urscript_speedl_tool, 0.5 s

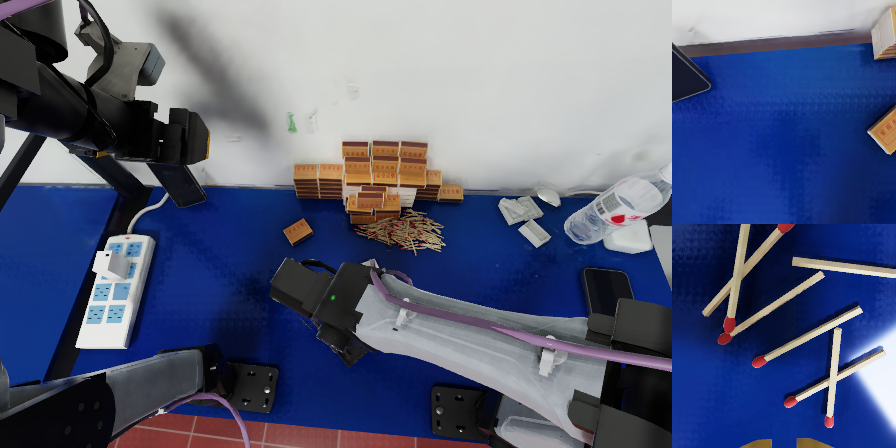R -21 588 87, -8 100 3, 60 7 -80, 3. L -246 325 286, 7 88 46, 99 0 -13, 93. Camera 628, -5 89 45, 100 5 0

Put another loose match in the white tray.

speedl(in_tool([-0.001, 0.000, 0.000, 0.01, 0.00, 0.00]), a=5) # right
rq_move(250) # right
speedl(in_tool([0.000, 0.000, 0.000, 0.00, 0.00, 0.00]), a=5) # left
rq_move(0) # left
